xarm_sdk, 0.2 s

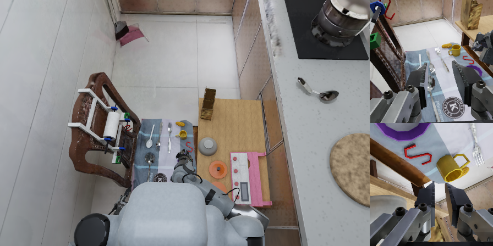R 429 -22 137, 68 0 -73, 37 86 34, 16. L 181 195 329, 91 -19 -37, -21 -98 0, 28. Camera 28 -34 1420, 41 2 -91, 5 -100 1
right.set_servo_cartesian([429.2, -22.2, 137.5, 155.0, 36.2, 141.5])
right.set_gripper_position(132)
left.set_servo_cartesian([181.1, 195.1, 329.2, 179.7, -68.3, -11.7])
left.set_gripper_position(234)

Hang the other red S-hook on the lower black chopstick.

right.set_servo_cartesian([431.2, -35.7, 115.2, 162.6, 34.4, 143.4])
right.set_gripper_position(141)
left.set_servo_cartesian([181.3, 195.3, 329.2, 179.8, -68.3, -11.8])
left.set_gripper_position(238)
